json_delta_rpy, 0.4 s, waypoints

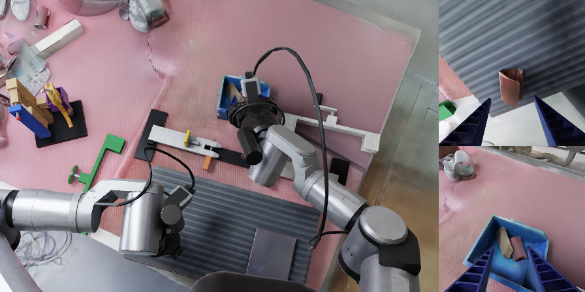R 619 11 100, 78 28 -56, 34 -94 1, 53. L 222 168 112, 0 -1 -100, -52 -85 1, 68. Camera 137 17 1105, 31 4 -95, 13 -99 0

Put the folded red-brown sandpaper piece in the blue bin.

{"right": {"position": {"x": -15.1, "y": -34.3, "z": 28.1}, "rotation": {"roll": -0.3, "pitch": 2.9, "yaw": -3.0}}, "left": {"position": {"x": -0.5, "y": 0.9, "z": -29.0}, "rotation": {"roll": 0.1, "pitch": 0.1, "yaw": 0.4}, "grip": 0.63}}
